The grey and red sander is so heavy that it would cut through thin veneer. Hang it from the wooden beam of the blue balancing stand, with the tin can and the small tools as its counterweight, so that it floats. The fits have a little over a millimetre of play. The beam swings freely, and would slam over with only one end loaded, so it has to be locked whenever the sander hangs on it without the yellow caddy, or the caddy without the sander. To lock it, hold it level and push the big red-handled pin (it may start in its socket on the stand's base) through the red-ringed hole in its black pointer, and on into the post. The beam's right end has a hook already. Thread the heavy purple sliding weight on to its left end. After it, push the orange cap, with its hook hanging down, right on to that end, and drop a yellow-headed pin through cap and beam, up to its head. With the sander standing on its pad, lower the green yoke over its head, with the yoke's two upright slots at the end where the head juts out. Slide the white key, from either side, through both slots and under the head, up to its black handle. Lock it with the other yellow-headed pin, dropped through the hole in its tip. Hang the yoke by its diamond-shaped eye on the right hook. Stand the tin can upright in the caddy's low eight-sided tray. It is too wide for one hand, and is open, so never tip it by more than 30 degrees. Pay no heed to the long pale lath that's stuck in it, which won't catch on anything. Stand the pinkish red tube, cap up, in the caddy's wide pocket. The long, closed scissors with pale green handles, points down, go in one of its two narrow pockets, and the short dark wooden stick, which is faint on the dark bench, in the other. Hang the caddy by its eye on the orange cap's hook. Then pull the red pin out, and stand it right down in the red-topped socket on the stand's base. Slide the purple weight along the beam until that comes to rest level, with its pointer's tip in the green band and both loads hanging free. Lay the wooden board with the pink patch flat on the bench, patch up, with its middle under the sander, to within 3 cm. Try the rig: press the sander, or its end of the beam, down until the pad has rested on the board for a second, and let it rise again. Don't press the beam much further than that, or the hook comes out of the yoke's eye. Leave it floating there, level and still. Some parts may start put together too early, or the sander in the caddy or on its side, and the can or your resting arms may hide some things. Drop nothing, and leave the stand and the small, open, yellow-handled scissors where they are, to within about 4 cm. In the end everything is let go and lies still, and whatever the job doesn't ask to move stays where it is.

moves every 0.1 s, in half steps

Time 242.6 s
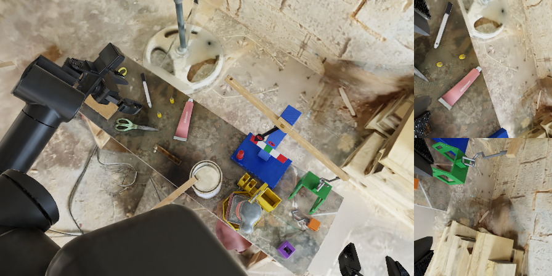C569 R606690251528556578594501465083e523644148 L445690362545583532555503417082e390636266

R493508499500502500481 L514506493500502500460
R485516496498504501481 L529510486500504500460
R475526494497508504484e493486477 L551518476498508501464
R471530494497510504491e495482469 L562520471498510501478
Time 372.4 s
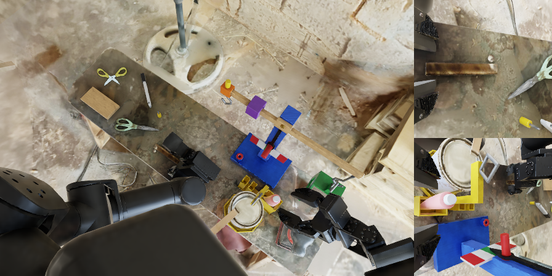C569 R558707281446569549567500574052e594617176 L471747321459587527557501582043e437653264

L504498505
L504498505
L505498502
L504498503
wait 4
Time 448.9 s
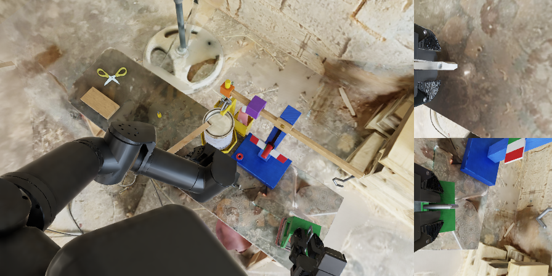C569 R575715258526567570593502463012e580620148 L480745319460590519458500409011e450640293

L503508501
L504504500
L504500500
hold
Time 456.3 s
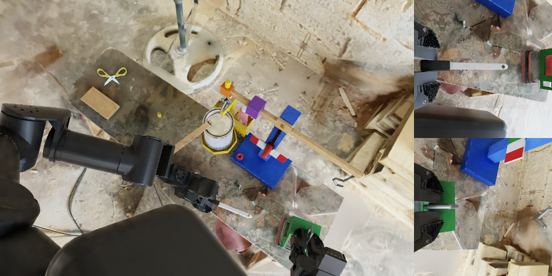C569 R575715258526567570593502463012e580620148 L508732281551584481464500407016e406629297

L558490440e543526498
L540492457e531516501
L534492469500500500490
L533496471
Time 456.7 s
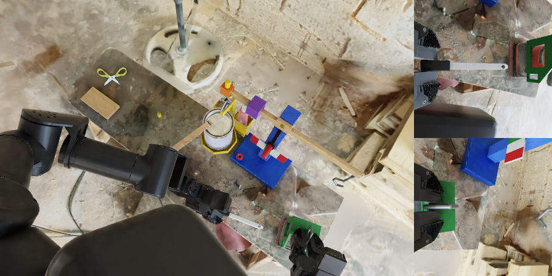C569 R575715258526567570593502463012e580620148 L516731273551584481465500406016e412633296

L539492464499498498490
L529492473
L520494477
L517496483
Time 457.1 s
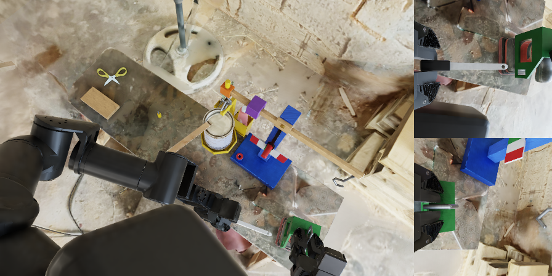C569 R575715258526567570593502463012e580620148 L521730268552584481466500406016e416636294

L513498485
L510498489
L508500489
L507500490
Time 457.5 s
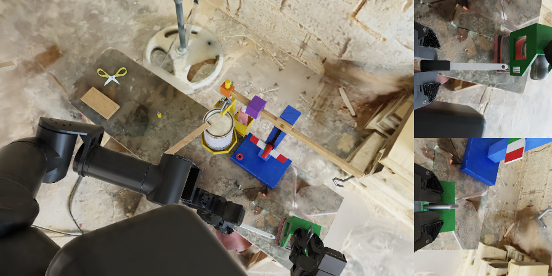C569 R575715258526567570593502463012e580620148 L523730266552583481466500406016e418638294

L507500490
L505500491497498499490
L507500490
L505500496
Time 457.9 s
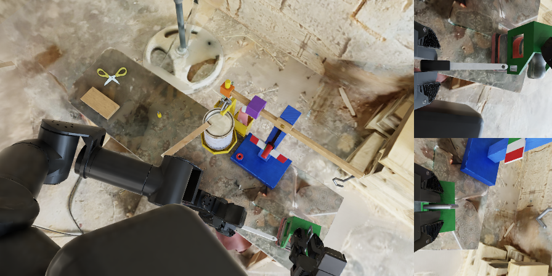C569 R575715258526567570593502463012e580620148 L524730265552583480466499406016e419638293

hold
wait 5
L503500496
L506500495
L508500494501502502490
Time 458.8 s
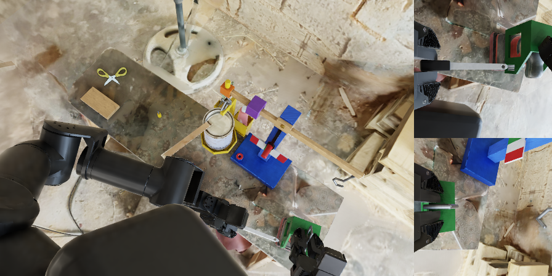C569 R575715258526567570593502463012e580620148 L525729264552583480466499406016e420639293

L507502497
L510500498
L508500498
L510500498
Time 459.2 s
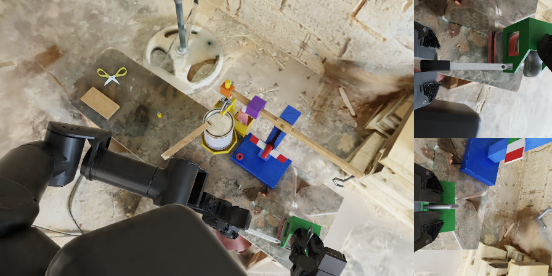C569 R575715258526567570593502463012e580620148 L527729263552583480466499406016e422640292

L510500498
L510500498
L508502498
L509500500
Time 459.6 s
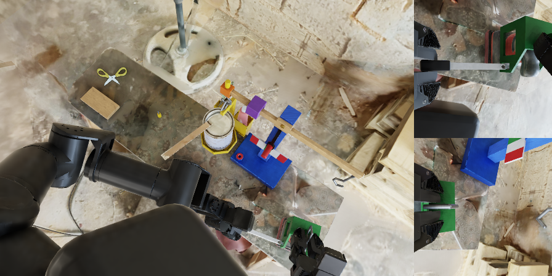C569 R575715258526567570593502463012e580620148 L529729262552583480466499406016e423640292

L509500500
L511500499
L510500498
L510500498
